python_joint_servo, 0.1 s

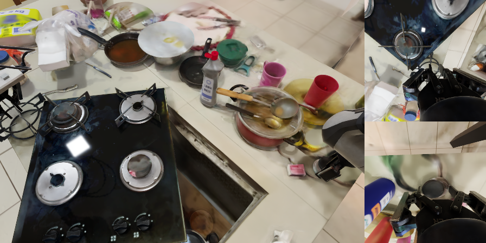R joints -7 21 -7 -140 33 162 -90, 471 -466 3, 10 9 -99, -70 71 0, 88. L joints -4 18 26 -116 -10 132 -28, 554 546 158, 0 0 -100, -83 56 0, 31. Camera 148 2 748, 55 2 -84, 4 -100 0
right.servo_j([-0.131, 0.370, -0.119, -2.435, 0.572, 2.835, -1.566])
right.gripper.move(0.088)
left.servo_j([-0.067, 0.311, 0.461, -2.017, -0.179, 2.297, -0.484])
left.gripper.move(0.031)

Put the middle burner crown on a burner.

right.servo_j([-0.130, 0.355, -0.119, -2.447, 0.573, 2.833, -1.566])
left.servo_j([-0.052, 0.368, 0.455, -1.962, -0.205, 2.289, -0.466])
left.gripper.move(0.030)
